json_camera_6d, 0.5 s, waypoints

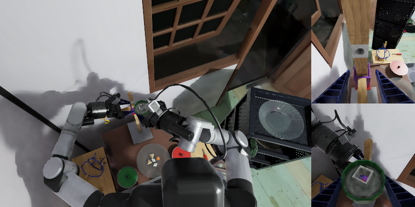R -62 22 869, -72 -35 60, 63 -70 35, 76. L -128 19 1012, 86 -10 51, 35 83 -43, 52. Camera 1342, -1 -46 -89
{"right": {"position": [-0.062, 0.022, 0.869], "rotation": [-0.301, -0.628, -0.717, 0.628, -0.697, 0.346], "gripper": 0.076}, "left": {"position": [-0.128, 0.019, 1.012], "rotation": [0.379, -0.546, -0.747, 0.350, 0.832, -0.430], "gripper": 0.052}}

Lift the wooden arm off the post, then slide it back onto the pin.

{"right": {"position": [-0.062, 0.022, 0.869], "rotation": [-0.301, -0.629, -0.717, 0.628, -0.696, 0.347], "gripper": 0.035}, "left": {"position": [-0.124, 0.018, 1.015], "rotation": [0.380, -0.548, -0.745, 0.353, 0.831, -0.431], "gripper": 0.000}}
